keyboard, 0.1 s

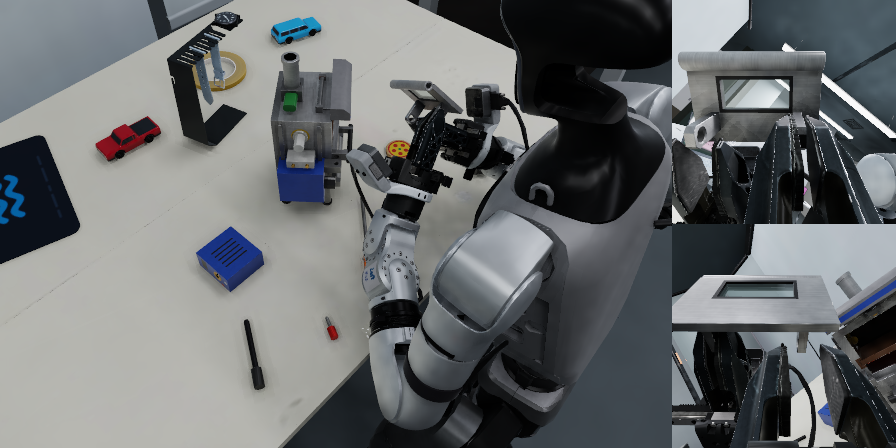R 112 527 581, -86 -50 -5, -37 56 74, 21. L 125 480 542, 34 -67 67, 37 -56 -74, 6. Camera 711, 0 79 61, 100 0 0

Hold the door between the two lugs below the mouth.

R> a2 r1 x1 L> x6
